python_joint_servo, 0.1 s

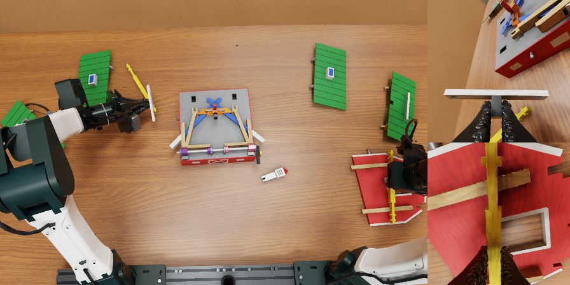R joints -41 101 55 -43 -1 -30, 216 -443 34, 1 -1 -100, -21 -98 0, 11. L joints 16 126 70 -8 69 115, 449 219 79, 42 -85 -31, -64 -3 -77, 9. Camera 67 33 789, 35 0 -94, -2 -100 0
right.servo_j([-0.719, 1.769, 0.967, -0.758, -0.017, -0.521])
right.gripper.move(0.011)
left.servo_j([0.284, 2.198, 1.224, -0.132, 1.208, 2.009])
left.gripper.move(0.009)

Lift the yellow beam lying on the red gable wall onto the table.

right.servo_j([-0.721, 1.763, 0.969, -0.764, -0.017, -0.523])
right.gripper.move(0.000)
left.gripper.move(0.000)
